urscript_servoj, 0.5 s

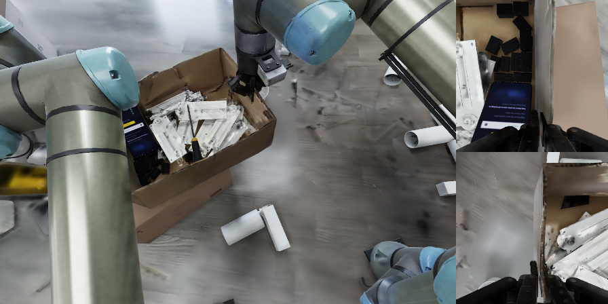R joints 107 -73 61 -78 -90 9, 547 -2 385, 0 0 -100, -15 99 0, 5. L joints 84 -82 72 -81 -90 -13, 560 381 390, 1 0 -100, -14 99 0, 5. Camera 215 137 862, 39 -5 -92, -31 -95 -8
servoj([1.8629, -1.2705, 1.0586, -1.3689, -1.5782, 0.1561]) # right
rq_move(240) # right
servoj([1.4690, -1.4251, 1.2504, -1.4102, -1.5773, -0.2325]) # left
rq_move(241) # left

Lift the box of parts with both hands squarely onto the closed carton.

servoj([1.9141, -1.2167, 0.9981, -1.3614, -1.5862, 0.1763]) # right
rq_move(254) # right
servoj([1.5280, -1.4259, 1.2651, -1.4157, -1.5771, -0.2106]) # left
rq_move(255) # left
